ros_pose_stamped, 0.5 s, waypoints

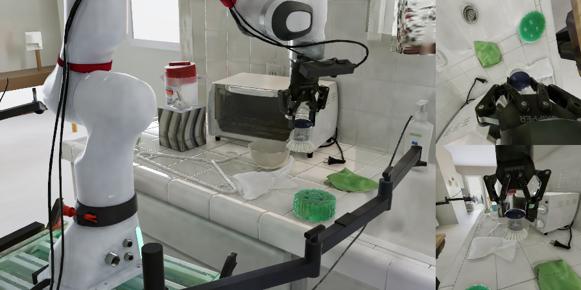R 510 -204 170, 2 2 -100, -82 57 -1, 58. Camera -646 -658 529, 81 50 -32, 52 -85 -1
pose: {position: {x: 0.5102, y: -0.2041, z: 0.1700}, orientation: {x: -0.463, y: 0.886, z: 0.002, w: 0.013}}
gripper: {position: 0.0584}

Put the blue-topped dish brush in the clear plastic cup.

pose: {position: {x: 0.4903, y: 0.0084, z: 0.1933}, orientation: {x: -0.423, y: 0.906, z: 0.000, w: -0.001}}
gripper: {position: 0.0302}
